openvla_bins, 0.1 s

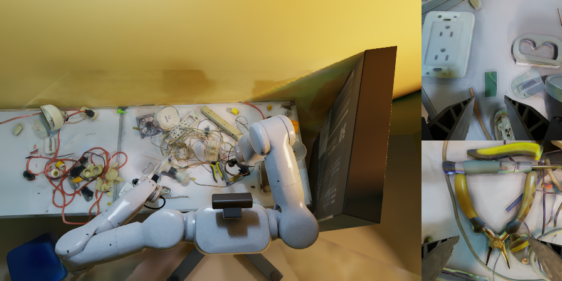R 153 127 1306, 1 31 95, -27 -91 31, 81. L -296 238 1265, -21 18 96, 47 -84 26, 35. Camera 1341, -2 -31 -95

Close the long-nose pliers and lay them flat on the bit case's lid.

128 130 137 128 127 127 255 128 128 128 128 128 128 112
